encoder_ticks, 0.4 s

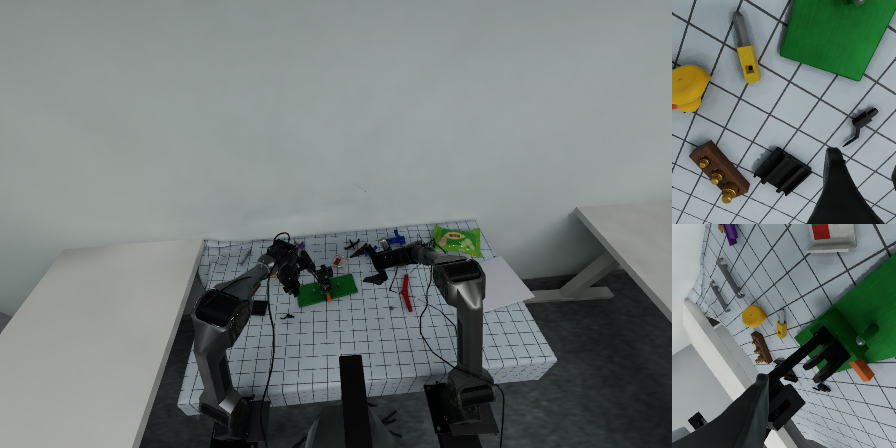R joints 7 127 -75 74 54 -9, 421 -83 129, 16 79 -59, -56 -43 -71, 100. L joints -23 110 -79 6 63 36, 350 172 140, 1 9 -100, -88 -47 -6, 32. Camera -113 7 984, 66 -1 -75, -5 -100 -3
2128,3495,1194,2893,2660,1940,100,1789,3304,1151,2119,2761,2453,32

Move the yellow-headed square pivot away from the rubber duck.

2128,3495,1194,2893,2660,1940,100,1851,3450,997,2078,2765,2441,32
